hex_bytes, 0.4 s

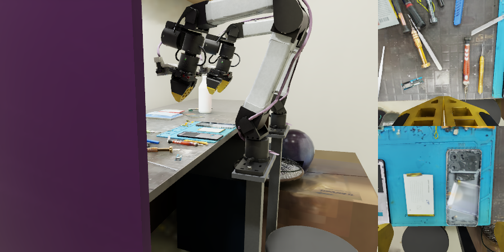R 112 85 1158, -26 96 12, 43 0 91, 93. L -31 84 845, -27 95 12, 42 0 91, 0. Camera 250, 0 20 98, 100 1 0

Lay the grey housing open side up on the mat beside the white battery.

7FF800802800800800003800800800800800800FFF
